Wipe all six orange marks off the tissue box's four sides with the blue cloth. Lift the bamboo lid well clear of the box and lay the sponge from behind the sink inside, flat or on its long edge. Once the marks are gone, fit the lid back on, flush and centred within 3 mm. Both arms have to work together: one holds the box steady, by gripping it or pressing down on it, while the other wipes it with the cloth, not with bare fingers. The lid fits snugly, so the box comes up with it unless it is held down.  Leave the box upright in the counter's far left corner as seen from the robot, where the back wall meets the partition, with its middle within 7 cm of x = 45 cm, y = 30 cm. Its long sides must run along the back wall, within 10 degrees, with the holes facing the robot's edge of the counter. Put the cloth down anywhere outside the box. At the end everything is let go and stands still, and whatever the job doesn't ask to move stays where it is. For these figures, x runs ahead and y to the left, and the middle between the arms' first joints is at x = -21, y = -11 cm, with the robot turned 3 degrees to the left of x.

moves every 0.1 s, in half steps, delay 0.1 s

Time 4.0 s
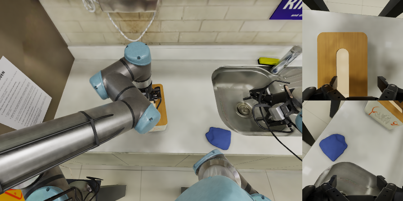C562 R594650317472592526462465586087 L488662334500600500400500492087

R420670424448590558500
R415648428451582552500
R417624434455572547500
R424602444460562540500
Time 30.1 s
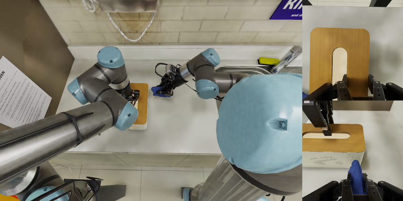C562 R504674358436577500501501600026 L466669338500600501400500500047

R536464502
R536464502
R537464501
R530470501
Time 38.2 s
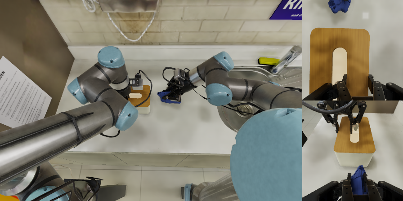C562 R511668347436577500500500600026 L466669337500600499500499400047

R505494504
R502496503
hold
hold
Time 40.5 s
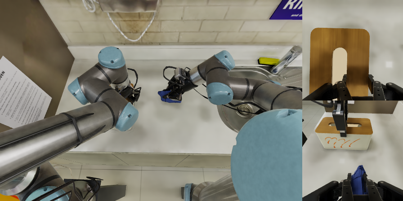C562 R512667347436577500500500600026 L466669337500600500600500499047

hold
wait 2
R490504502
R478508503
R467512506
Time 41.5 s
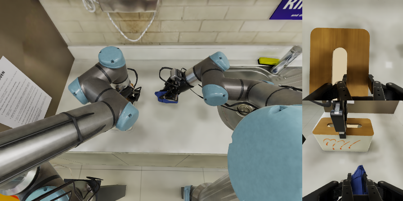C562 R507669348436577500500500600026 L466669337500600500600500500047

R454514508
R454514508
R454516508500502500490
R453516509
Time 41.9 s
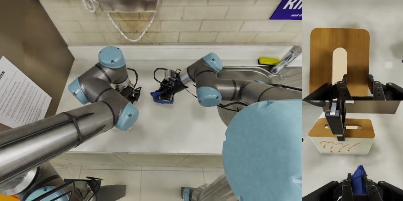C562 R502671348436577500500500600026 L466669337500600500600500500047

R453516509
R453516509
R453516509
R453516509
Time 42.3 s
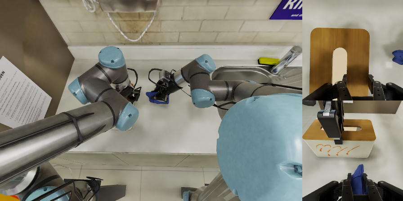C562 R496673349436577501501500600026 L466669337500600500600500500047

R454514508
R454514508
R454514508500502500490
R453514509
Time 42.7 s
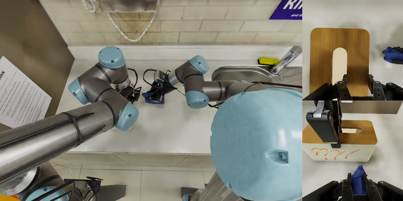C562 R491675350436577501501500600026 L466669337500600500600500500047

R453516509
R453516509
R454516508
R458512503
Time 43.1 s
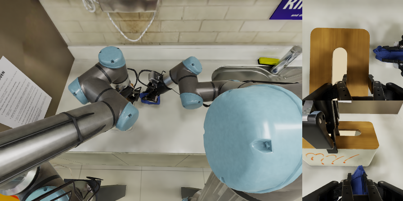C562 R485677351436577501502500600026 L466669337500600500600500500047

R462508498
R467504494
R467502491
R475500481
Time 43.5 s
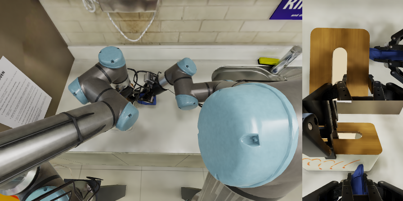C562 R480678350436577501502500600026 L466669337500600500600500500047

R482498471
R487498460
R491498453
R492498450
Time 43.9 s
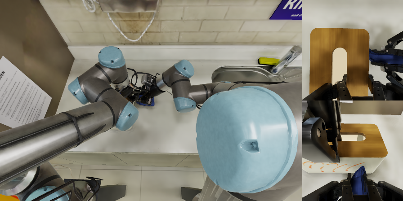C562 R478678348436577501502500600026 L466669337499600500600501500047

R493498449
R492498447
R494498450
R493498449
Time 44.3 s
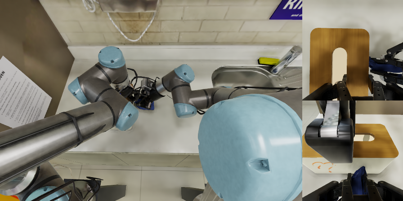C562 R478678342436577501502500600026 L466669337499600500600501500047

R493498449
R493498449
R494498446
R494498446
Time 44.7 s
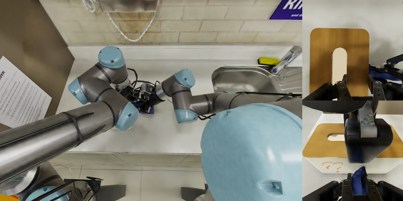C562 R478678337436577502503500600026 L466669337499600500600501500047

R494498446
R494498446
R494498446
R494496446
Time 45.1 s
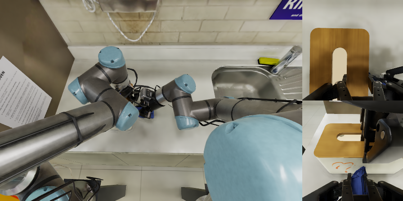C562 R478678331436577501503500600026 L466669337499600500600501500047

R494496446
R494496446
R494498446
R494498446
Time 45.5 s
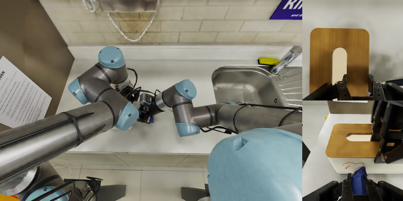C562 R477678325436577502503500600026 L466669337499600500600501500047

R494498446
R495498447
R493498449
R494498457
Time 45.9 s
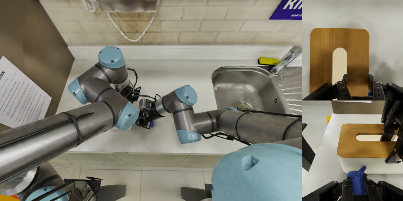C562 R477678319436577502503500600026 L466669337499600500600501500047

R496498473
R496498488
R498498504
R499498516
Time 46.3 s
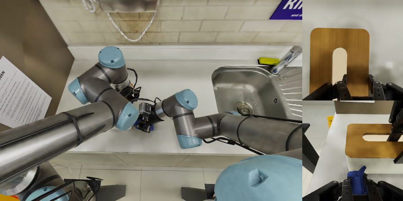C562 R477678315436577501502500600026 L466669337499600500600501500047

R501498522
R501496526
R501496529
R501494529
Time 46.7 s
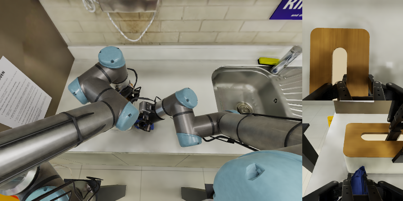C562 R477678317436577501502501600026 L466669337499600500600501500047

R500496527
R500496524
R499494523
R498494521 L503500498
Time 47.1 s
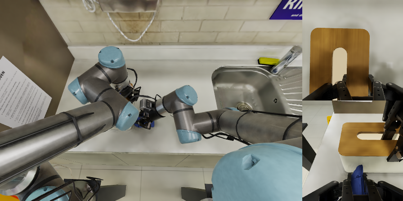C562 R478679319436577501502501600026 L466669338499600500600501500047

R498494518 L503500498
R498494518 L503500498
R497496517 L503500498
R498496514 L503500498
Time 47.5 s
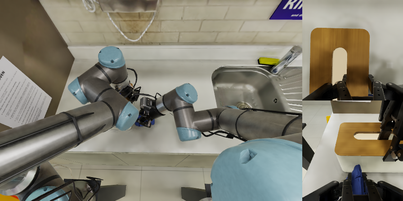C562 R478678321436577501502501600025 L466669338499600500600501500047

R498496514 L503500498
R496496512 L503500498
R498494514 L503500498
R496494512 L503500498
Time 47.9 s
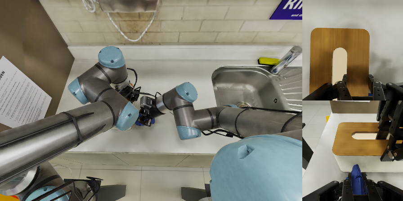C562 R478679322436577501502501600024 L466669338499600500600501500047

R496494512 L503500498
R497496510 L503500498
R498496511 L503500498
R498496511 L503500498
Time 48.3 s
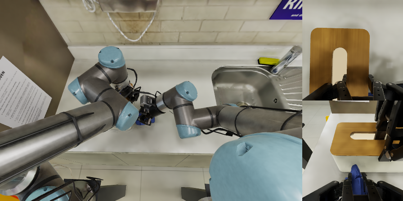C562 R478678323436577501502501600024 L466669338499600500600501500047

R498496511 L503500498
R498496511 L503500498
R499496508 L503500498
R499496508 L503500498
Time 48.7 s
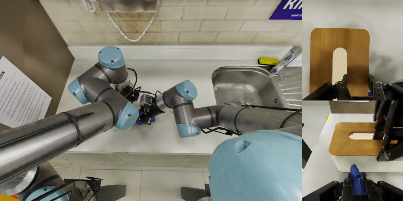C562 R478678324436577501502501600024 L466669338499600500600501500047

R497494507 L503500498
R497494507 L503500498
R496494505 L503500498
R496494505 L503500498
R496494505 L503500498
R498496504 L503500498
R498496504 L503500498
R498496504 L503500498
R498496504 L503500498
R498496504 L503500498
R498496504 L503500498
R498494504 L504496499500502493490
R498494504 L506490498499502488490
R498494504 L506486498500502483490
R498496504 L506482498501500480490
R498496504 L504480499499500478490
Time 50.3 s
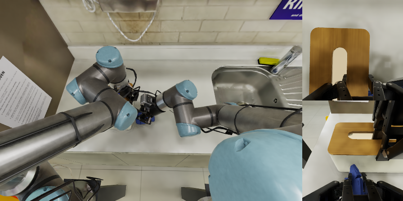C562 R478678325436577501502501600023 L466668337502600500600498500047

R498496504 L506476501499500478490
R498496504 L504474499499500481490
R498496504 L504472499500500486490
R498496504 L504468499501500492490
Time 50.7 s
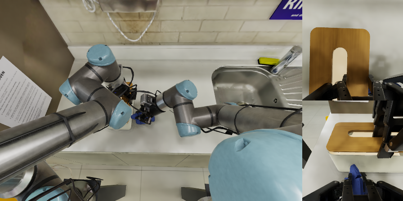C562 R478678325436577501502501600023 L466666337510599499599490500047

R498496504 L503464500500500497490
R498496504 L503470500
R500498503 L501478502
R500498503 L500486503
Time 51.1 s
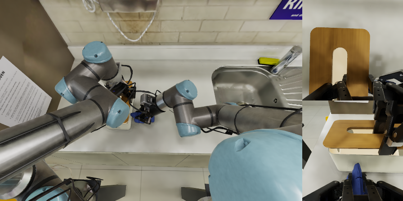C562 R478678325436577501502501600023 L466663337512599499599488500047

L501490502
L502494503
L502494503
L502496503
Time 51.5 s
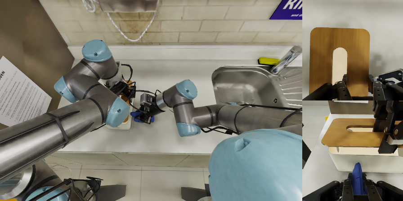C562 R478678325436577501502500600023 L466662337512599499599488500047

L501496502
hold
hold
hold
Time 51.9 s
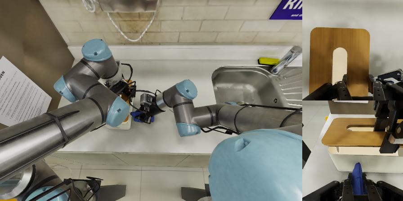C562 R478678325436577501502500600023 L466661337512599499599488500047

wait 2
R510498500 L494492499
R517498500 L489484498
R527498500 L478484493
R533498499 L469486487501500502490
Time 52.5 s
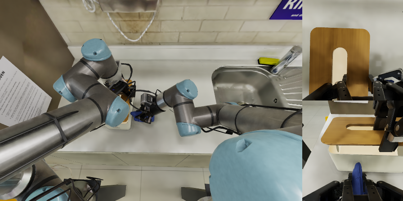C562 R479678325436577501502500600023 L466660337512599499599488500047

R536498499 L463490482
R539498500 L458496478501500504490
R539498500 L456498475
R539500500 L456500475
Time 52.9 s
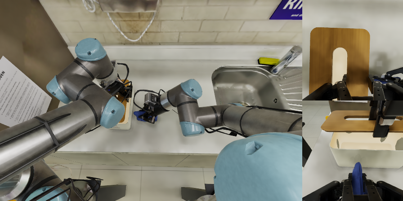C562 R483677325436577501502500600023 L462659335512599500599488500047

R537502504499502498490 L456502475
R535504507 L456502475500500503490
R532506511499502496490 L454502476
R532508514 L454502476499500506490
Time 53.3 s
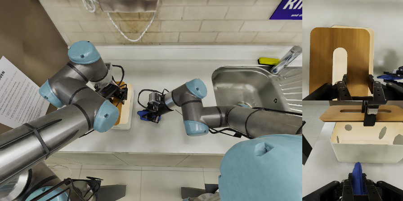C562 R487677326436577501502500600023 L457658333510599500599490500047

R532508517500500493490 L453502475
R531510520500500493490 L454502473
R529510524500500493490 L454502473
R530510525500500493490 L454502473
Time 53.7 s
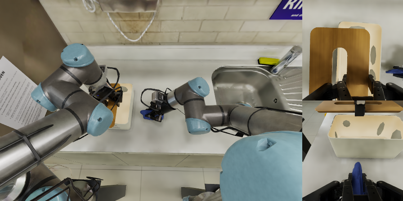C562 R491678328438578501503500600023 L452658330509600500600491500047

R530512525500500493490 L454502473500500503490
R530512525500500493490 L454502473
R530512525499500491490 L454502473501500504490
R528512526499500491490 L456502475
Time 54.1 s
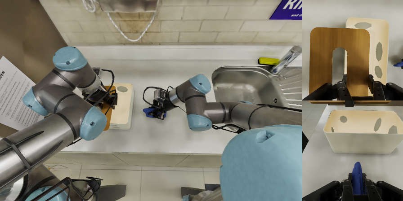C562 R494679330440580501503500600023 L447658327508600500600492500047

R528514526499500491490 L456502475
R529514524500500493490 L454502476501500504490
R529514524500500493490 L453502475
R529514524500500493490 L453502475
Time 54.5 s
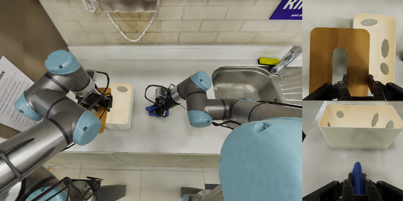C562 R497681333443582501503500600022 L442658324506600500600494500047

R530518518 L454502473498500504490
R529522514 L454502473
R527524508 L454502473498500504490
R522520504 L454502473
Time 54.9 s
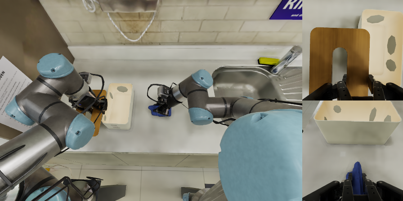C562 R500683336445584501503500600022 L436658321505600500600495500047

R518514502 L454502473501500504490
R512510499500500500528 L454502473
R509504499500500500528 L454504473
R506500498500500500528 L454504473501500504490
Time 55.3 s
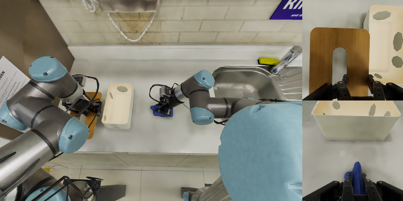C562 R503684336445584501503500600022 L431658318504600500600496500047

R503498498500500500528 L454504473
R502496499500500500526 L456502475
R506488498500500500524 L456500475498500504490
R509480499500500500513 L456500475
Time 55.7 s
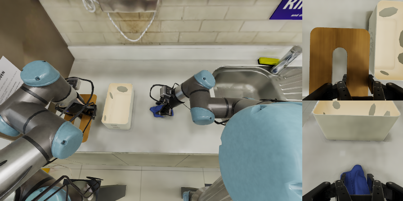C562 R503684336445584501503500600050 L426659315502600500600498500047

R512474499500500500513 L456498475
R513470498500500500513 L457498474500500503490
R510474500500500500507 L466498480
R511472502500500500522 L469492480
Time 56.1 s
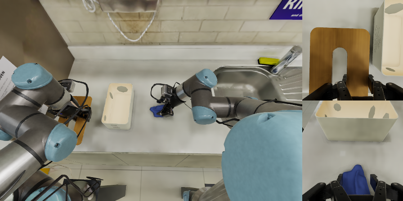C562 R504681336445584501503500600063 L421658312501600500600499500047

R513472501500500500522 L470486482
R513468501500500500522 L467480481
R516466501500500500522 L466476480
R516464501500500500515 L465472481
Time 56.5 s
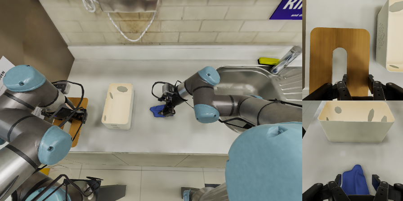C562 R505678336445584501503500600078 L417657310501600500600499500047

R516464501 L465470481
R516464501 L466472483
R513470501 L472476485
R510476500 L476480487
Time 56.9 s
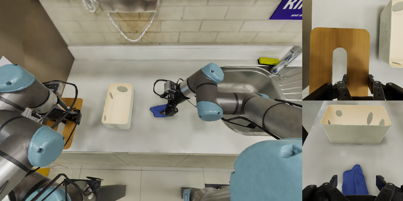C562 R507674336445584501503500600085 L413653308501600500600499500047

R508484501 L484486492
R506490501 L491492494
R504496502 L495496496
hold
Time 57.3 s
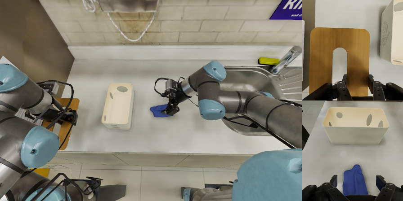C562 R508672336445584501503500600085 L411651306501600500600499500047

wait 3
R515502518504500495500
R561508569512496486500
R632516642526492472500
R724526721541488454500
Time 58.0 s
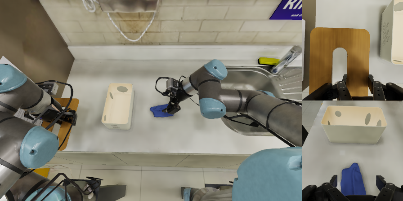C562 R511672339447585503502498600085 L411651306501600500600499500047

R700522694536490457500
R657518646527492469500
R721520675529490455500
R674514632522492465500
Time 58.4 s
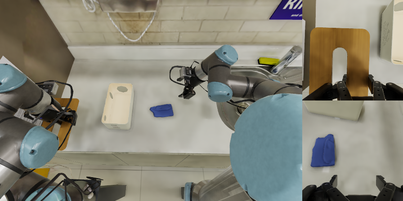C562 R533674361461591514497484599085 L411651306501600500600499500047

R781520687530490445500
R729516645522492455500
R679512609516494464500
R760512630518492449500
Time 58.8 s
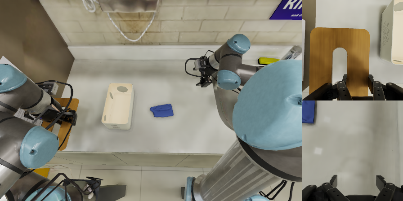C562 R560676381478595523489474596085 L411651306501600500600499500047

R707510599513494459500
R814510623515494441500
R754508593511496453500
R694506567506498464500
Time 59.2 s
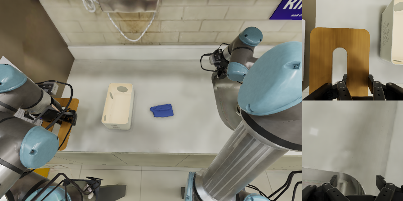C562 R588677394496596529481471594085 L411651306501600500600499500047

R753506567504498453500
R801504562501498446500
R760502549501498453500
R768502536498500452500
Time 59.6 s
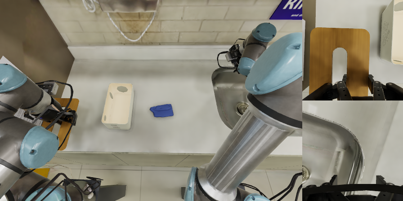C562 R618677403514594531475473593085 L411651306500600500600500500047

R713500521497500461500
R650502512496500473500
R595502506497500482500
R551502503499500491500
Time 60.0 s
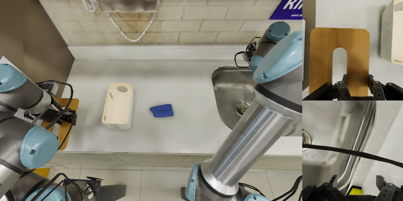C562 R645677407529591530470478593085 L411651306500600500600499500047

R523504501
R510504500
R504504499
hold
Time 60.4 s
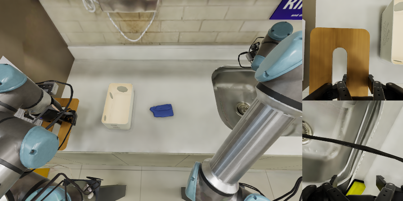C562 R650677407532590530470480593085 L411651306501600500600499500047

hold
hold
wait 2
R502506510507502495474
R508512519515506490474
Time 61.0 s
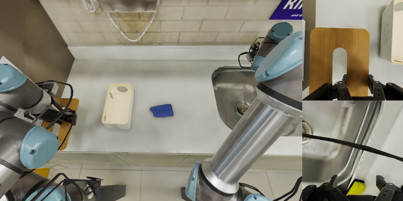C562 R650677407532590530470480593085 L411651306501600500600499500047

R512518528521508485474
R515524531526510482490
R517526535529510479460
R517526535529510479469
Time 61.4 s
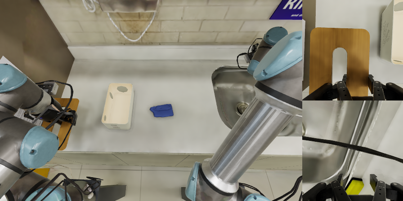C562 R652679410538585536471474592061 L411651306501600500600499500047

R518526536530510476460
R518526536528510478460
R518526536528510478460
R523524533523508484463
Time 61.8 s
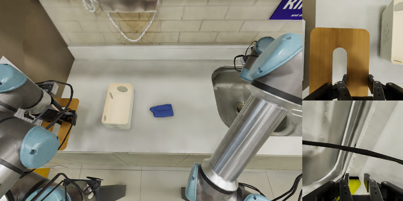C562 R654682414547576544472465590031 L411651306501600500600499500047

R528522529518506487474
R530518525513504491480
R530514515508502494484
R530510508502500496493
